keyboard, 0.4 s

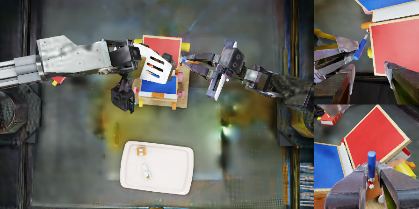R 76 690 146, -90 27 34, 37 5 93, 8. L 15 636 135, 49 86 12, -80 40 45, 33. Camera 846, -1 100 4, 100 1 0

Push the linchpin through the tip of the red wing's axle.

R> a2 w1 i1 q1 x8 L> x1
